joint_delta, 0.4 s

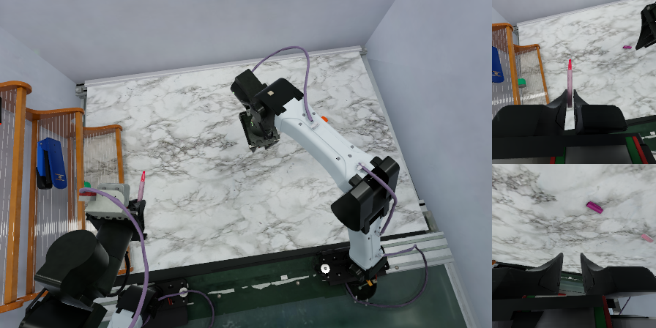R joints 30 126 120 -74 0 22, 373 -74 124, 12 9 -99, 14 -99 -8, 38. L joints -25 43 51 -38 -13 -3, 244 234 246, 86 -14 -50, -20 -98 -7, 11. Camera 149 -1 766, 27 -4 -96, -16 -99 0

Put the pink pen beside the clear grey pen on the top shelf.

R490527512536474343501 L703509583437704626489
